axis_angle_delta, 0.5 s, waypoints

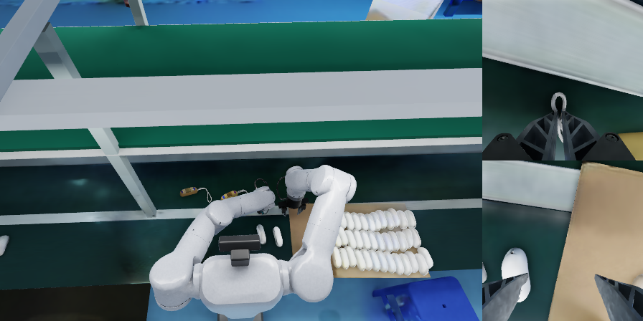R 366 -262 97, -21 -3 -98, 14 -99 0, 59. L 504 -78 5, 44 15 -89, -32 95 1, 3. Camera -173 9 1390, 55 -3 -83, -4 -100 0

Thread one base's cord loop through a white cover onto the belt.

right position: 0.0 1.0 -0.7; rotation: -0.47 -0.51 0.72 0.2; gripper: 6.0
left position: 0.1 0.0 2.4; rotation: -0.87 -0.41 -0.26 0.4; gripper: 0.0
